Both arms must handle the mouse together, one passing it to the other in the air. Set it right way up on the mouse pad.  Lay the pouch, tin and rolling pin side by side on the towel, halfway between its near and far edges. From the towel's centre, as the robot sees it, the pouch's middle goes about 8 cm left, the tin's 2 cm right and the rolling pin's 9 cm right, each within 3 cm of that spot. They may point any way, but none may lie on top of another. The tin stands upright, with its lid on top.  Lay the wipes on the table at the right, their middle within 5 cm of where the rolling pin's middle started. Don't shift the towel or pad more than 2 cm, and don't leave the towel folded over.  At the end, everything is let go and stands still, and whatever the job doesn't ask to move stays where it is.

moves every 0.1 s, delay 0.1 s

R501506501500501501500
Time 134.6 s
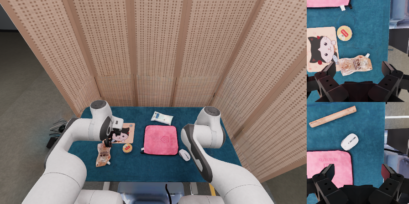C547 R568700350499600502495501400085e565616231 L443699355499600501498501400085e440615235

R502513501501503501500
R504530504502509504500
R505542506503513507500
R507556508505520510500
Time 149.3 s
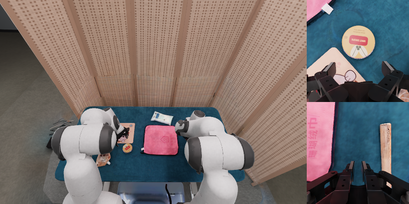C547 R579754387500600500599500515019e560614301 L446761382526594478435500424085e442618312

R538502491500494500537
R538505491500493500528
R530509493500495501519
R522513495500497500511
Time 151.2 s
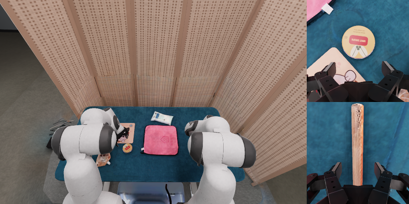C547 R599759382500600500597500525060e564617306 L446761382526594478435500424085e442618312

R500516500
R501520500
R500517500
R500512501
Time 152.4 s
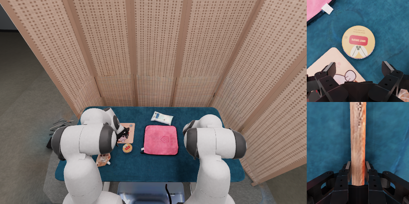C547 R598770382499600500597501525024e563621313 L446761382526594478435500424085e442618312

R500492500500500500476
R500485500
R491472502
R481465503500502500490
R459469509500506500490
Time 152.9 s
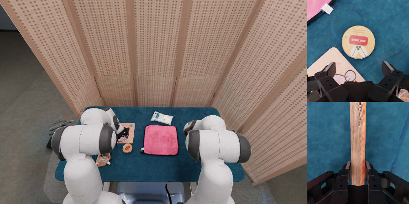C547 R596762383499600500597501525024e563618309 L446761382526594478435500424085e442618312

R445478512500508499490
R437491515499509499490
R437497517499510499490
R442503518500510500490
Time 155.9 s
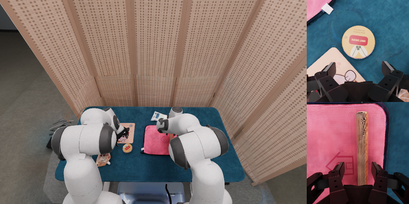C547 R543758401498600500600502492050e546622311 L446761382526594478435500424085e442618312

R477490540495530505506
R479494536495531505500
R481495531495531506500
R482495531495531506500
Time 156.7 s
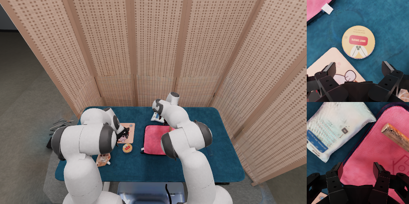C547 R525752429479598498549509413056e540636324 L446761382526594478435500424085e442618312

R481499531496531506500
R479500532496531506500
R479500535496530505500
R479501537495530505500
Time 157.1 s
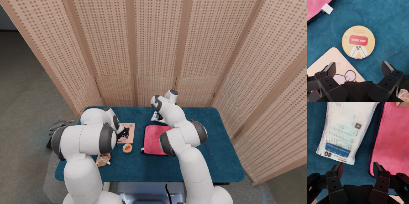C547 R517752442470595505502506400056e539644330 L446761382526594478435500424085e442618312

R482505533496523504500
R486507527498516503500
R494507516499510502500
R497506508499506501500
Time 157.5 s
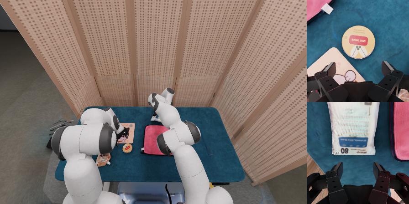C547 R509755454467594510471500404056e536655336 L446761382526594478435500424085e442618312

R500503502
R501500502
R502498501
R502498501
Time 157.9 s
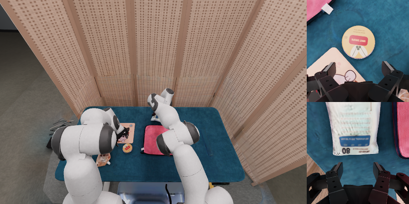C547 R508756456467594511467499406056e536657337 L446761382526594478435500424085e442618312

R501498500
R501498500
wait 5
R498501500
R495501500
R487503501500499500500
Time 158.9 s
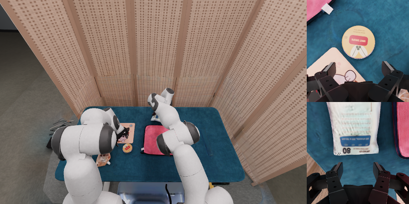C547 R508756456467594511467499406056e536657337 L446761382526594478435500424085e442618312

R481506502
R479516503
R480525504
R488530505
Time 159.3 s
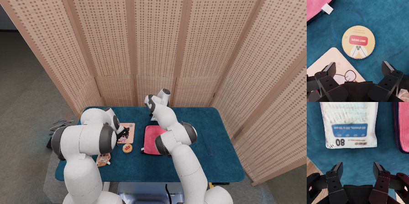C547 R501760456467594510468499405056e534661337 L446761382526594478435500424085e442618312

R494529504
R508516500
R518505496501499501500
R526499487501491501500
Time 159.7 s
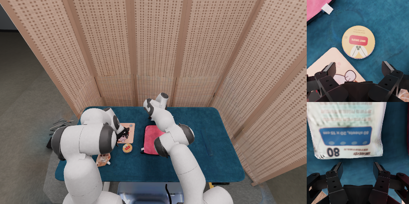C547 R501769456468594510468499405056e534667339 L446761382526594478435500424085e442618312

R527499479500483501500
R534501482500483501500
R542502488500485500500
R548503500500493500500
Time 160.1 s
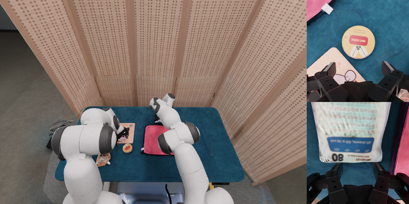C547 R514769449465594504489500401056e539660339 L446761382526594478435500424085e442618312

R548502509500501500500
R547502517500509500500
R546504519500514500500e521508508
R545504519500519499500e518507507
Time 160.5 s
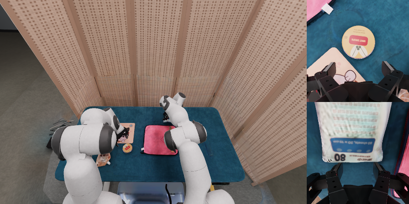C547 R535768453465594505484499401056e547660342 L446761382526594478435500424085e442618312

R546504518500522497500
R546503512498523496500
R546503509498523495500
R549503503498523495500
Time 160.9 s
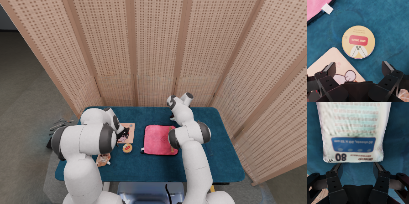C547 R555769460472595514452499412056e553662343 L446761382526594478435500424085e442618312

R549504499497524496500
R547504491497524496500
R546503488497523496500
R543503481496523496500
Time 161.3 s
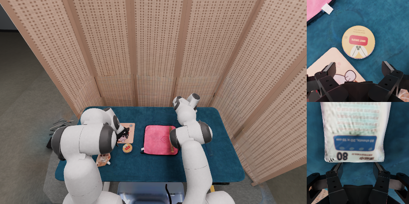C547 R576769459484597518424499435056e554661343 L446761382526594478435500424085e442618312

R542503476495523497500
R540503471495522497500e502485494
R537503467496521498500e502484493
R532503462495520498500
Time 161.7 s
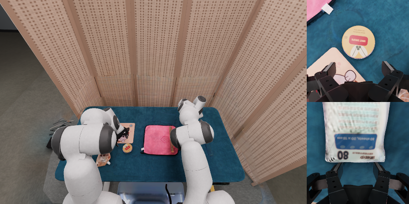C547 R594769449493599515406499465056e554657342 L446761382526594478435500424085e442618312

R529503460495520498500
R523503457495519499500
R520501456496518499500
R517500453495517500500
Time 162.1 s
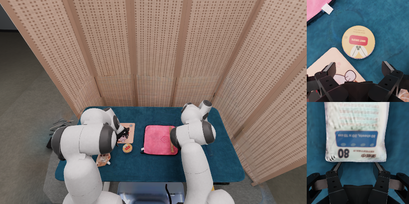C547 R605770432498600509400499494056e553650338 L446761382526594478435500424085e442618312

R513501453495516499500
R506501458496514500500
R504500461497512500500e498483488
R502500470497509500500e500486490
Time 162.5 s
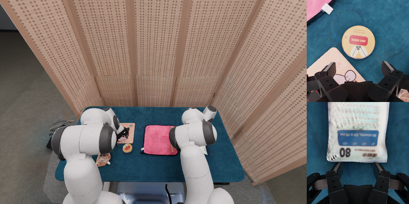C547 R610770414500600502402499518056e550644334 L446761382526594478435500424085e442618312

R502500476498506500500
R499501487499504500500
R499500491
R499500496
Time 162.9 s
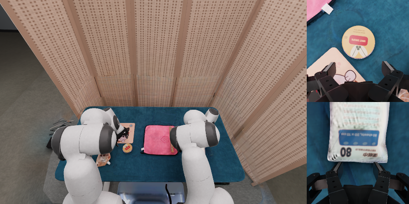C547 R611770405499600500403499526056e550640331 L446761382526594478435500424085e442618312

hold
hold
hold
R501497504 L502505498
R502493507 L503511497
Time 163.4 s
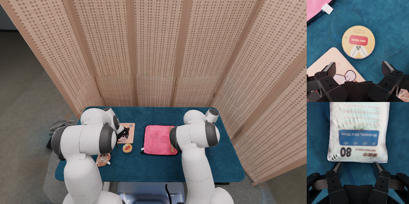C547 R611770405499600500403499526056e550639330 L446761382526594477435499424085e442618313

R503479511499501500529 L509521493
R503469511499501500529 L515528491
R502459510499500500525 L518520488
R501458506499500500516 L517509488
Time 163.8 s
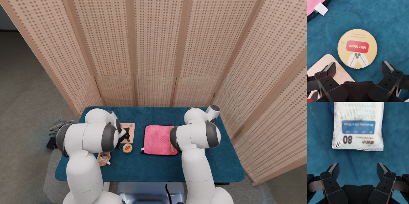C547 R612763409500600500404500527069e550638329 L449768378526594477435499424085e443620315

R501466503499500500507 L513500490
R500473502 L511500491
R501484500 L508501495
R501489500 L505501498
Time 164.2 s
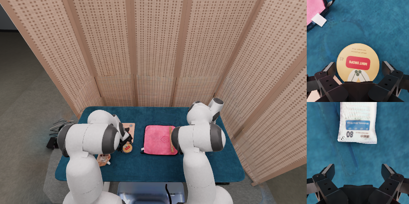C547 R612747411499600500403499526085e551631324 L455770373526594477435499424085e445619314

R500496500 L502501500501499500460
L501501500501499500460
L501501500500500500460
L501500500500500500460
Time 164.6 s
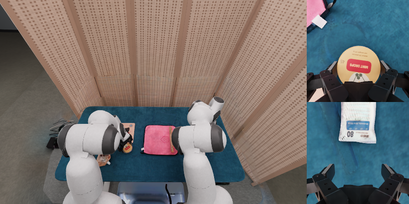C547 R612745411499600500403499526085e551631323 L456771373526594478435499424073e445619314

L500501500500500500460
L500501501500500500460
L500501501500500500460
L500495501
